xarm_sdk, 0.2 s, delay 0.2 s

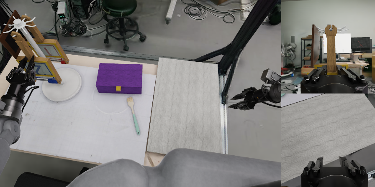R 405 -173 131, 15 38 -91, 93 -37 0, 41. L 392 661 311, 100 7 6, 7 -100 0, 22. Camera 6 173 872, 46 7 -88, 15 -99 0
right.set_servo_cartesian([404.8, -173.2, 130.6, 179.8, -24.0, 68.2])
right.set_gripper_position(399)
left.set_servo_cartesian([392.2, 661.1, 310.6, 1.1, -86.7, -176.9])
left.set_gripper_position(213)

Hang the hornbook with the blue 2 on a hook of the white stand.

right.set_servo_cartesian([404.8, -173.2, 130.7, 179.8, -24.0, 68.2])
right.set_gripper_position(404)
left.set_servo_cartesian([392.2, 661.1, 311.7, 0.1, -86.5, -175.9])
left.set_gripper_position(359)
